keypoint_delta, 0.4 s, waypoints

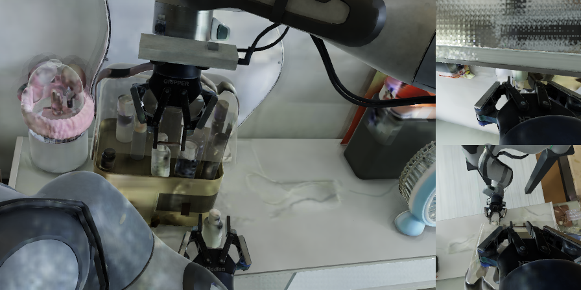R 13 486 534, 4 92 -39, -100 1 -7, 41. L 124 680 538, -3 -19 98, -100 5 -3, 52. Camera 751, 13 66 74, 98 -19 0

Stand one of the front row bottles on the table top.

R500498502458501501538500506 L501494498492497499501495501
